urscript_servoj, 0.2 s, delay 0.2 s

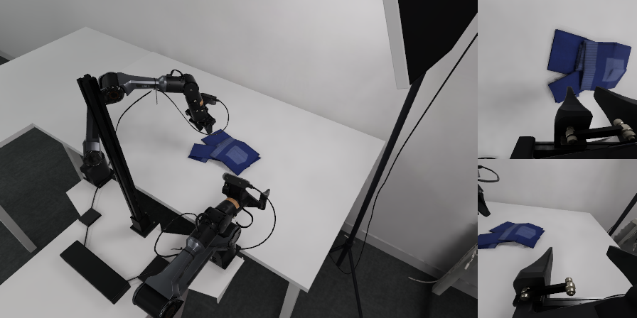R joints 0 1 1 2 20 -6, 179 -289 144, 94 2 -33, 5 -99 11, 100. L joints -38 110 -91 0 63 -35, 343 38 116, 15 -14 -98, -5 -99 13, 41. Camera -423 -622 1002, 58 37 -73, 55 -83 1
servoj([0.0050, 0.0144, 0.0124, 0.0393, 0.3560, -0.1061]) # right
rq_move(0) # right
servoj([-0.6579, 1.9189, -1.5861, -0.0038, 1.0959, -0.6163]) # left
rq_move(150) # left

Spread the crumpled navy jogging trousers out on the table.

servoj([-0.7085, 2.0513, -1.6905, -0.0142, 1.1379, -0.6640]) # left
rq_move(164) # left
